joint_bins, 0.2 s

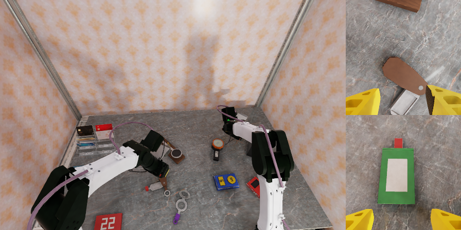R joints 1 128 90 -19 30 37, 534 -370 44, 48 -49 -73, -70 -71 1, 56. L joints -33 104 73 -41 7 -2, 311 56 82, 18 -28 -94, -58 -81 13, 44. Camera -49 8 800, 69 -3 -72, -6 -100 -1

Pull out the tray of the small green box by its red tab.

128 128 128 128 128 128 155 128 128 128 128 128 128 119
